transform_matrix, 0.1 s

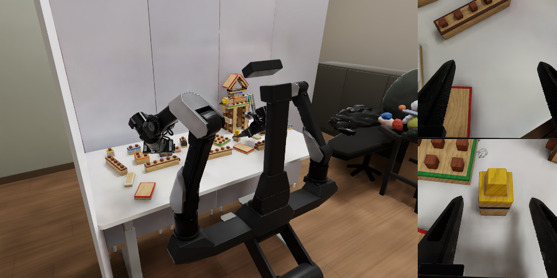R 427 -210 46, 75 43 -50, 50 -87 0, 62. L 238 317 151, 64 -38 -67, -49 -87 2, 83. Camera -638 602 613, 79 -45 -41, -49 -87 0
right matrix: 0.434 0.496 0.752 0.427 0.250 -0.868 0.429 -0.210 0.866 0.002 -0.501 0.046; gripper: 0.062
left matrix: 0.593 -0.491 0.638 0.238 -0.317 -0.871 -0.376 0.317 0.740 0.021 -0.672 0.151; gripper: 0.083

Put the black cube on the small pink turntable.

right matrix: 0.434 0.496 0.752 0.427 0.250 -0.868 0.429 -0.210 0.866 0.001 -0.501 0.045; gripper: 0.063
left matrix: 0.587 -0.507 0.631 0.241 -0.337 -0.862 -0.380 0.301 0.736 0.011 -0.677 0.171
